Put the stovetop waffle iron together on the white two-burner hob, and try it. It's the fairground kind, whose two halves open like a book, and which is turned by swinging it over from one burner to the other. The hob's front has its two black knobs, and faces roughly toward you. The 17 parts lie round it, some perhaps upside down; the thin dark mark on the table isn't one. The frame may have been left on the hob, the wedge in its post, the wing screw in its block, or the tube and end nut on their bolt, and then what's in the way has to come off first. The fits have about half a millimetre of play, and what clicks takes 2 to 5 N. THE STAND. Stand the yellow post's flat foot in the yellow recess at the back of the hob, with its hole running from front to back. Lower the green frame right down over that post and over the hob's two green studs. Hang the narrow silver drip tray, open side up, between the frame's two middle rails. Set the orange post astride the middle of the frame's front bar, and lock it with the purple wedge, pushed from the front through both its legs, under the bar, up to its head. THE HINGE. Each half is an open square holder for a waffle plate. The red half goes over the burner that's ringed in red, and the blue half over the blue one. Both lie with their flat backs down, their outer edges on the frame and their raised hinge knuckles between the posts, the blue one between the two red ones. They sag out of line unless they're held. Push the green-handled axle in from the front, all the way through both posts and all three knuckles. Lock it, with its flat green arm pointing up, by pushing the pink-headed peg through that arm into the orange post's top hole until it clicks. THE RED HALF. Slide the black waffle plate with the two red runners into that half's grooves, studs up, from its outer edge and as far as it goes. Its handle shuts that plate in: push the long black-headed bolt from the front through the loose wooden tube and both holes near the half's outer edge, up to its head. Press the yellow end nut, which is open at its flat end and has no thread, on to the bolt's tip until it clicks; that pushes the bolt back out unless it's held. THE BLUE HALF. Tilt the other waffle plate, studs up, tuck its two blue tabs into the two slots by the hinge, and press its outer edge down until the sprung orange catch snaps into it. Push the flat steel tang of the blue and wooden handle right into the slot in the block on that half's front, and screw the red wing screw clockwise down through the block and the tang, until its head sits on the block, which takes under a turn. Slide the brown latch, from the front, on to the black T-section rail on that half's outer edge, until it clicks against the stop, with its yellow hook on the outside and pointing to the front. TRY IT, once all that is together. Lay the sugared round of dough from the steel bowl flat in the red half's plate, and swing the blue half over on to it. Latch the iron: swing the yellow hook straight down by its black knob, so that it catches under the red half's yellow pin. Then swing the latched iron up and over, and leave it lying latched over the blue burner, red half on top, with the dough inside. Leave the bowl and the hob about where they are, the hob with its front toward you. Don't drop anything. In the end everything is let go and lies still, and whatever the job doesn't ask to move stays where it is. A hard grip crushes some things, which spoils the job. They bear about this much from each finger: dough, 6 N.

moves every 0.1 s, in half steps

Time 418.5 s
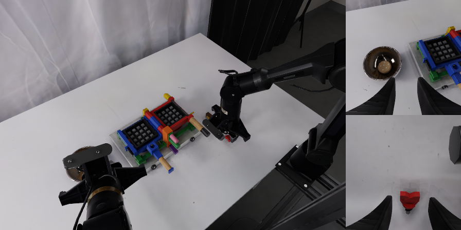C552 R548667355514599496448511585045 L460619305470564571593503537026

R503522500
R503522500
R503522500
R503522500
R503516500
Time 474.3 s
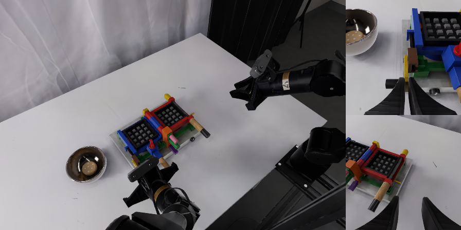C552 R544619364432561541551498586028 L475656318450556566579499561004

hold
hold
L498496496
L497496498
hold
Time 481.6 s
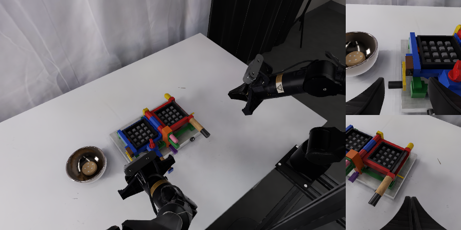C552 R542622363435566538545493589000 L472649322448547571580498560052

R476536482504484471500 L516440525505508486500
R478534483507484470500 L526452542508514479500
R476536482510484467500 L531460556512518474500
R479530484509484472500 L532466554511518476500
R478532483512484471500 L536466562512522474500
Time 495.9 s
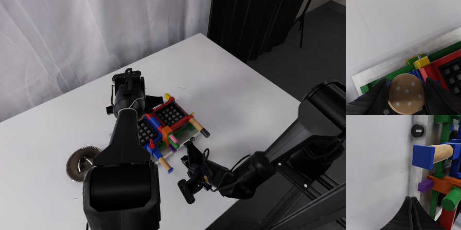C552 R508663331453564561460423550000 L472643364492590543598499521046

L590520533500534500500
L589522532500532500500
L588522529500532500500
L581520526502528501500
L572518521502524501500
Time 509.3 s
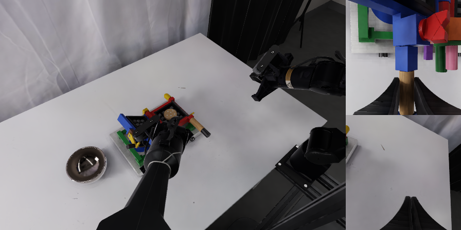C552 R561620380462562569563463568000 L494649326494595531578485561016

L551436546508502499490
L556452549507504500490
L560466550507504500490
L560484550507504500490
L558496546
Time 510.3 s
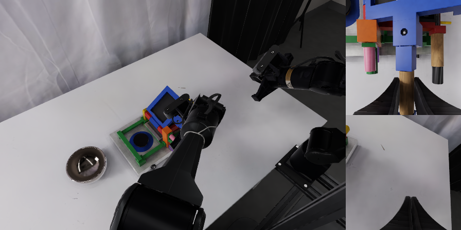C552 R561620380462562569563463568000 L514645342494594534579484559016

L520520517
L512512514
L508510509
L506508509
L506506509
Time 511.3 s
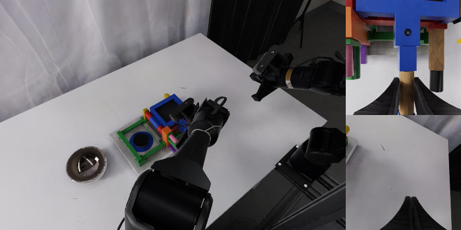C552 R561620380462562569563463568000 L517652344493594533578485560016

L502498504
L502498504
L502498504
L502498504
L502498504
hold
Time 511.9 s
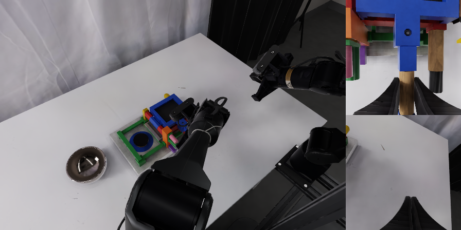C552 R561620380462562569563463568000 L517652345493594533578484560016

hold
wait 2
L500496500
L499492502
L498494499500500500515
L500494500500500500515
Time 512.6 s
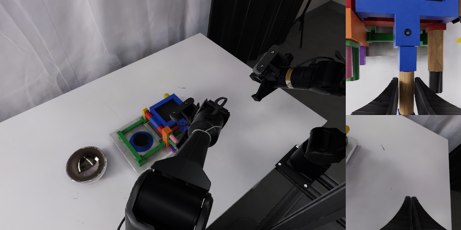C552 R561620380462562569563463568000 L517652345493594534578484560024

L499494502500500500511
L500494500
L500494500
L500494500
L500476493
L501458486
R486512489491498508526 L483444480502502501500
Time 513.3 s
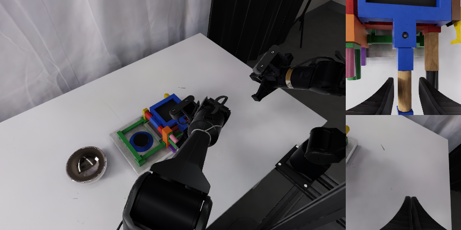C552 R561619380462562569564463568004 L517648345493593535579483559030

R470522480481498516526 L468440476
R460528473476498522517 L446446475504506501500
R460532470472500524500 L428458473506506502500
R462536471473502522500 L419466472506508502500
R463536472472502521500 L423470472509508502500
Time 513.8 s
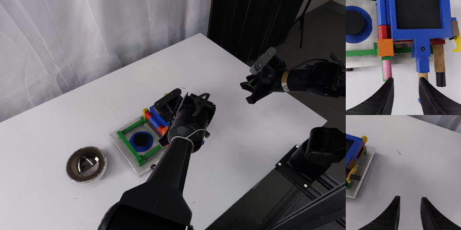C552 R555622376453564561567480572025 L507638341493592540582482555030

R464534471472504521500 L426468472512510504500
R464532471472504521500 L428468469513508502500
R466530472473504520500 L428468466514508505500
R468528473473504520500 L429470462515508506500
R468528473473506520500 L430472460516508509500
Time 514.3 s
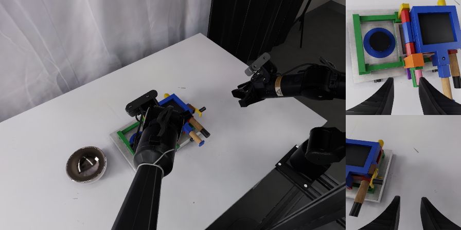C552 R548627371445566551570504571025 L489629334493587550586480547030

R469526474473508520500 L431474456516508509500
R471526476473508520500 L432476451516508512500
R471524476473508520500 L434476448518508513500
R472522477473508520500 L438480446517506518500
R474522478473510520500 L440482443517506518500
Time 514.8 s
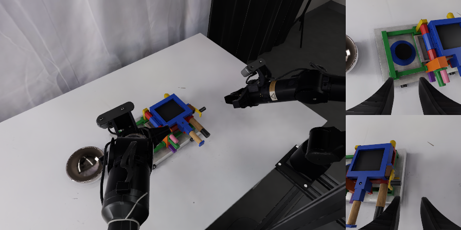C552 R542630366438566543572526564025 L475623323487579560590484540030

R476520479473510520500 L440484440517504520500
R476520479471512518500 L442486437518504523500
R474520481470512520500 L446488435516502525500
R478520483474512518500 L453492442515502524500
R479520484472514521500 L461496446512502524500
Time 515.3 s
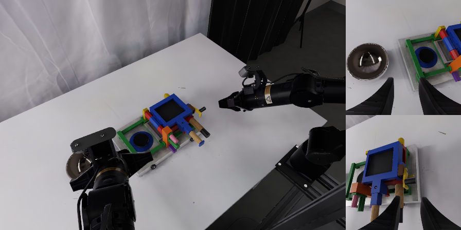C552 R538632363432564537572546552025 L464619310476569568593496537030

R478520483468518523500 L464498448512500524500
R476520485465522524500 L478502466508500516500
R477518488462524524500 L489502484504500508500
R479518492463526522500 L498504496
R482518494465526524500
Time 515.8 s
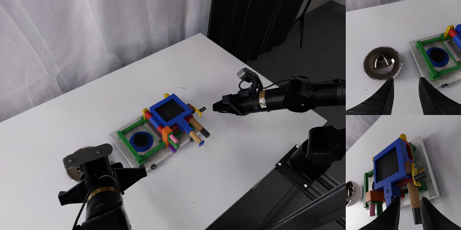C552 R533635361428561533569566529025 L460619305470564571593504536030

R484520498465528524500 L500504500
R487520500465528524500 L500504500
R489520504466530522500
R492520507467532520500
R497520510467534520500
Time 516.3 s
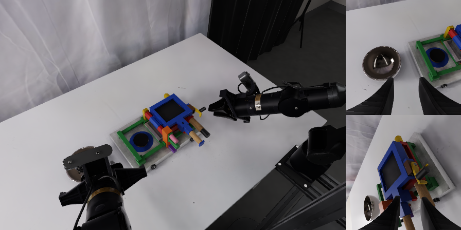C552 R530638361425557533560580499025 L460619305471564571593503536030

R500520513470534520500
R504522518471536518500
R507524520472536517500
R512524521476534515500
R513522520480530513500
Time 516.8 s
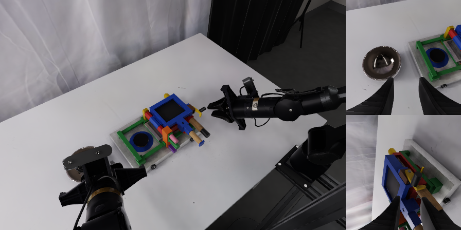C552 R530640364426554540545584471025 L460619305471564571593502536030

R514520518483526510500
R510516513488520506500
R510518513488518506500
R512518514489518504500
R515518514489518504500
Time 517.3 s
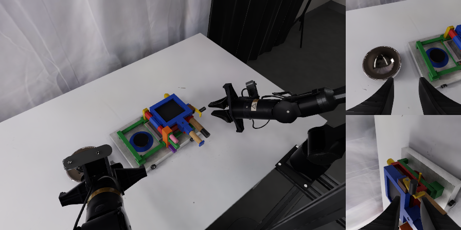C552 R531642366428553545535584458025 L460619305471564571593502536030

R513516510494512501500
R511514506497508500500
R508512503
R508512503
R506512502
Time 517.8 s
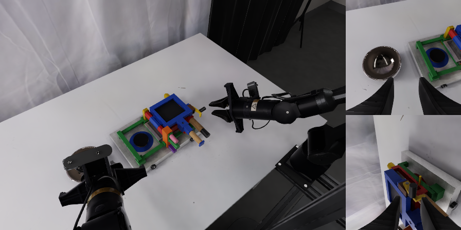C552 R532642367429552547532584455025 L460619305471564571593502536030

R507512500
R504508501
R504504501
hold
hold
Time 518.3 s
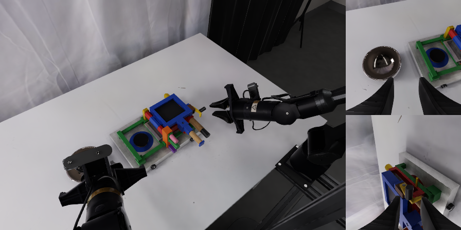C552 R532644367430553547533583455025 L460619305471564571593502536030

hold
hold
hold
R487508510
R480514517499500502500
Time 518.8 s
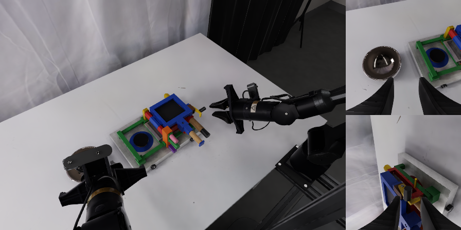C552 R532645368430554547534583455025 L460619305471564571593502536030

R475512516
R472504517
R474500515
R476502515
R482498511
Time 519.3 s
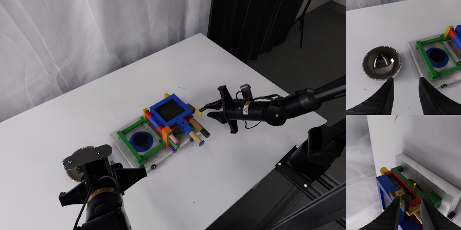C552 R528648370430554547534582454025 L460619305471564571593502536030

R483498510
R482498511
R480500513
R480500513
R484496511
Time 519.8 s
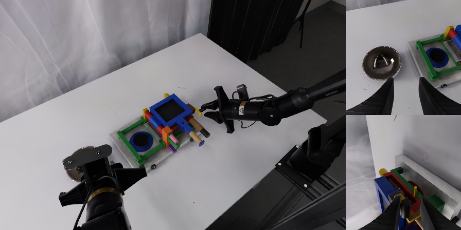C552 R526650371430554547534582454025 L460619305471564571593502536030

R490494507
R492492507
R494492505
R494492505
R494492505
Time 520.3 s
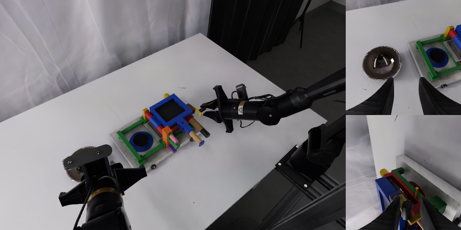C552 R526650372430554547533583455025 L460619305471564571593502536030

R495494504
R496496502
hold
hold
hold
hold
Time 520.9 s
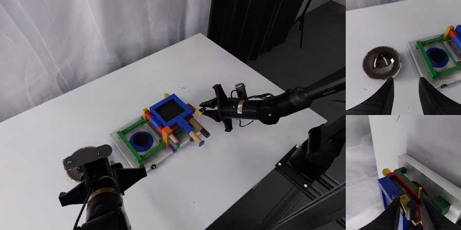C552 R525649372429553547532583455025 L460619305471564571593502536030

R500500500499500502475
R500502500499500502475
R501500498499500502488
R501500498500500500489
R501500498500500500489
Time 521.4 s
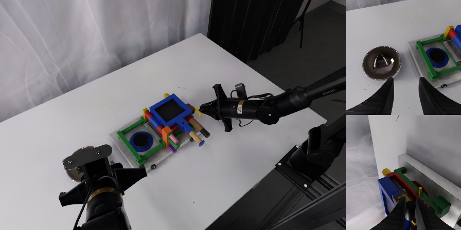C552 R525649373429553547532583454012 L460619305471564571593502536030

R502508497503500500490
R503516492506498499490
R502524494507500500490
R502532494
R500532497503500502490
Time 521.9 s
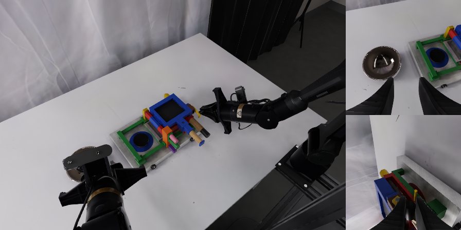C552 R525652372429551549531585457012 L460619305471564571593502536030

R496530502502500504490
R495528506504500505490
R493524510505500504490
R494516505
R494512505503498502490
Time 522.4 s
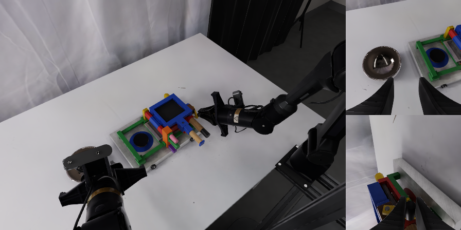C552 R524657374428548550529587459012 L460619305471564571593502536030

R492512507
R491512508503498502490
R490510510
R489510512503500502490
R489508512
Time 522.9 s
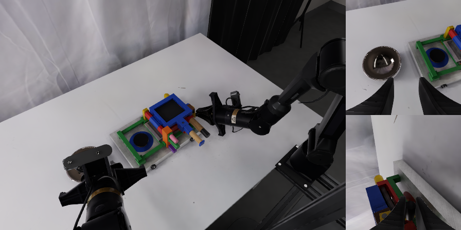C552 R522659376427545551527588461012 L460619305471564571593502536030

R491506508
R495504504
R496502502
R496502502
R496502502
R497502500
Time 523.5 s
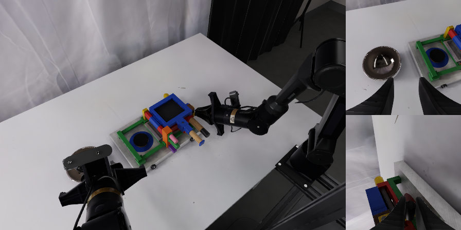C552 R521659377427544551527588462012 L460619305471564571593502536030

R497502500
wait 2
R500502497
R500502493
R502502494500498500515
R502502497500500500515
R502502497500500500511
R502498497
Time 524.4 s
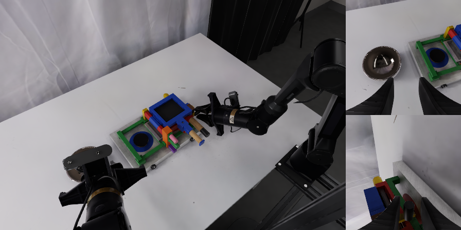C552 R521660377427545551528588462025 L460619305471564571593502536030

R504496498
R504496498
R518488489
R534478478501500498500
R542468494512504491508
R545466514520510483508
R542468537528514473505
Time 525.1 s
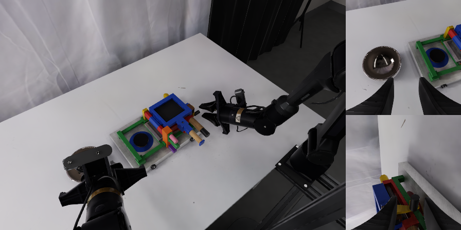C552 R526655376429544555531589468033 L460619305471564571593502536030

R541470548530516467500
R536470549526512462500
R530466543524508461500
R524466528517502460500
R520468520513498462500
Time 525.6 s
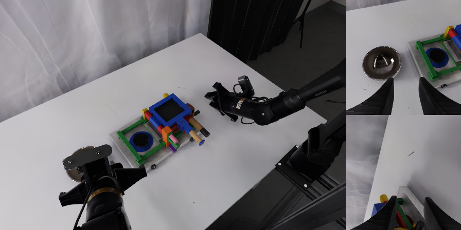C552 R532649384445550567552583481033 L460619305471564571593502536030

R508466503507490468500
R499462492503484472500
R484454478501474478500
R471446468502466484500
R456440459503458492500
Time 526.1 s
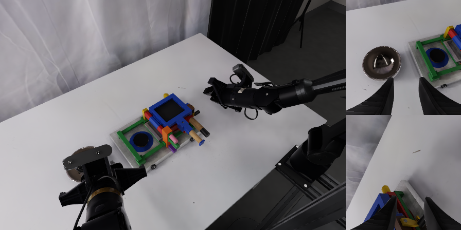C552 R529640381444557560567574493033 L460619305471564571593502536030

R446438452504454498500
R441440448506450502500
R440442447509450504500
R442450444509448504500
R443458442509448502500
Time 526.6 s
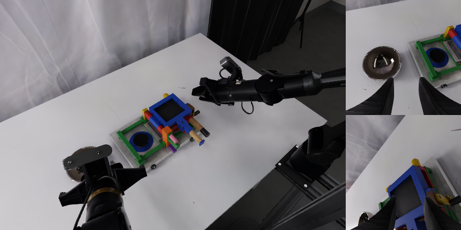C552 R517630371427554541565574518033 L460619305471564571593502536030

R453472440507448498500
R460486440506448492500
R473512442503452482500
R485532446501454476500
R502548454500462467500
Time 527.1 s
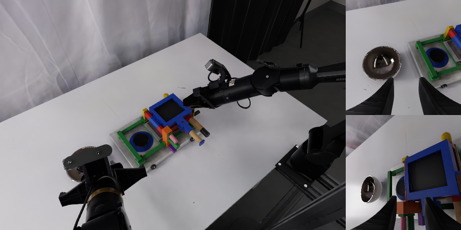C552 R510630360422560517561568542033 L460619305471564571593502536030

R513556462500464463500
R528560476500472457500
R536562485501474456500
R530542493500486467500
R532536501502490471500
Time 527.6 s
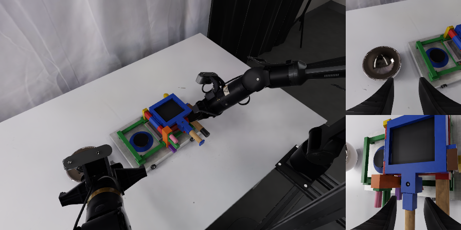C552 R515640355437577504567551554033 L460619305471564571593502536030

R531530506502494474500
R531530508502494474500
R528528509502494477500
R526522509502496481500
R521516508502498484500
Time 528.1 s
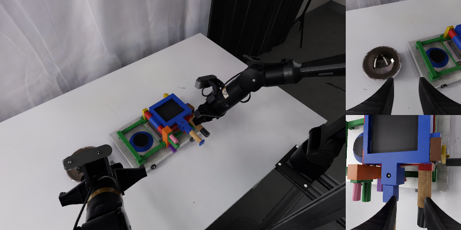C552 R520646356450586503572539558033 L460619305471564571593502536030

R520512510502500487500
R518512509502500487500
R518512509502500487500
R518512509500500487500
R514508505499500492500
